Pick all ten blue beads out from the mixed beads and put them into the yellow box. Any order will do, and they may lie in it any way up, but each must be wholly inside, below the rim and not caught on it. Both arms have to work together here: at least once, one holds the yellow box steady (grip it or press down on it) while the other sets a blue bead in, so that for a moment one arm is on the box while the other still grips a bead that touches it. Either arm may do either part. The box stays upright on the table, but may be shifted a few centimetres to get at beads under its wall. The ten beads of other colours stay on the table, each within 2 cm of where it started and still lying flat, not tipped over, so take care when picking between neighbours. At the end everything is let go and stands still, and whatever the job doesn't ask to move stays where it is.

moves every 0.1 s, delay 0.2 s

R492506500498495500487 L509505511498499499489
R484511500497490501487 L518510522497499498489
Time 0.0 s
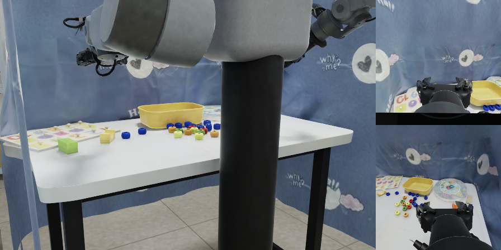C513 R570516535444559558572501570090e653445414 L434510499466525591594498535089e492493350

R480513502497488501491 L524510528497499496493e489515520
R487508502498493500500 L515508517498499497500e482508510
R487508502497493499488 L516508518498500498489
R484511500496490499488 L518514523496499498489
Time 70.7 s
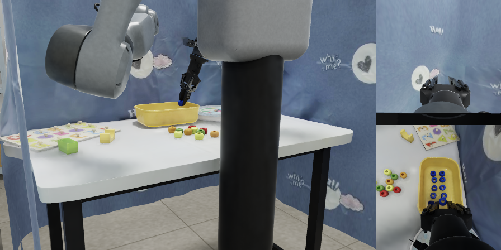C513 R495553576467594496452487587027e577418543 L403492498410509543543500590039e464504377

R496523502501501499490
R493523497
R493520497
R495513499500500500515
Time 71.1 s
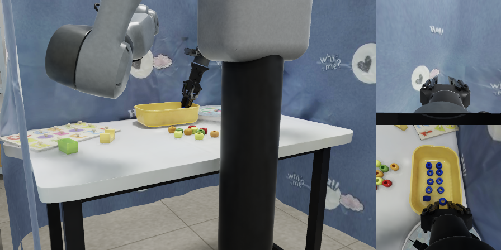C513 R495561578468595497453487587027e574423543 L403492498410509543543500590039e464504377

R497507499500500500515
R507481498500500498512
R516459496500500496500
R516453487501500494500
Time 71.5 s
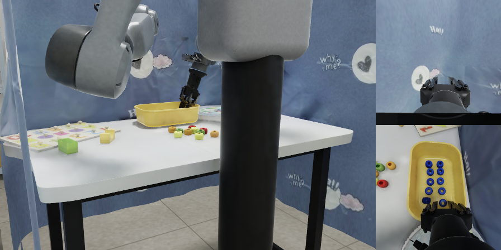C513 R494564577469595497453487587039e573425543 L403492498410509543543500590039e464504377

R515461474501500492500e517465497
R513466463500499491500e512469495
R511465464500499491500
R510465465501499491500
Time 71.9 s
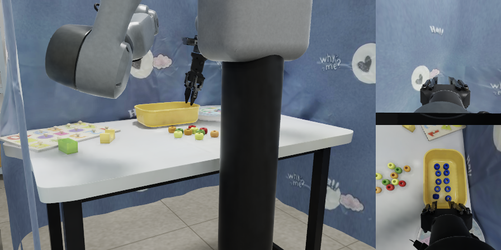C513 R502548569480598498452492587041e578411542 L403492498410509543543500590039e464504377

R511466465501499491500
R511466464501499491500
R512466465501499491500e484456483
R505479478500499495500e485468487
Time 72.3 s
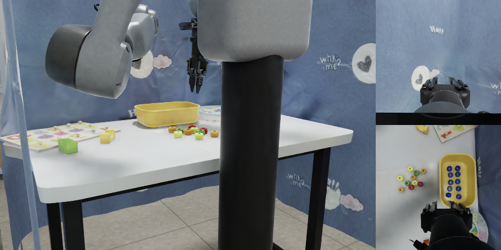C513 R508533553496600499452499588041e578397538 L403492498410509543543500590039e464504377

R502492497502498498500
R502500501
hold
hold
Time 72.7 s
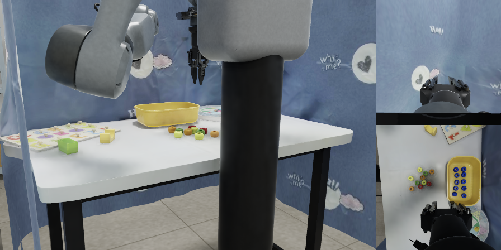C513 R509528548499600499451500587041e575389535 L403492498410509543543500590039e464504377

hold
hold
hold
hold
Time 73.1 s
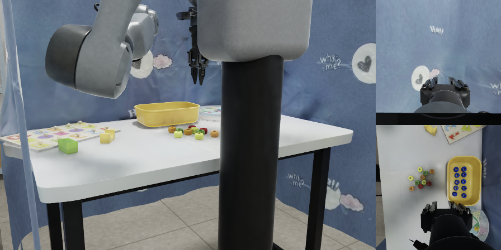C513 R509528548500600499451500587041e575389535 L403492498410509543543500590039e464504377

hold
hold
hold
hold
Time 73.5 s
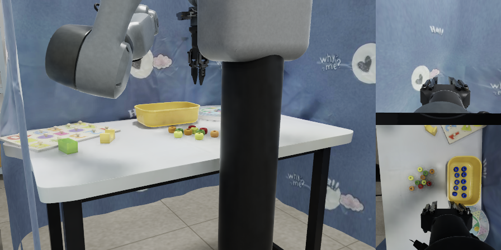C513 R509528548500600499450500587041e575389535 L403492498410509543543500590039e464504377

hold
hold
hold
hold
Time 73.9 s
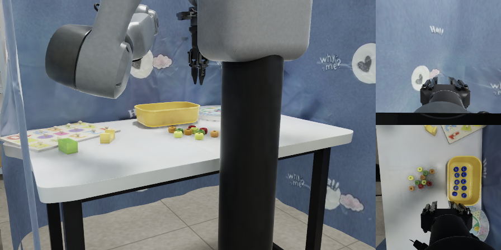C513 R509528548500600499451500587041e575389535 L403492498410509543543500590039e464504377

done
